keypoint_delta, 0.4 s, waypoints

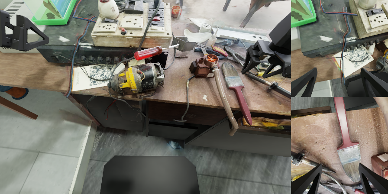R 363 334 282, -6 99 -9, -97 -4 22, 66. L -292 209 297, 21 74 64, 95 0 -31, 79. Base. Camera 410, 0 87 49, 100 0 0

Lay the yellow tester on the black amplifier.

R563484509455501469486492533 L500500500504500499496500501 B500500500
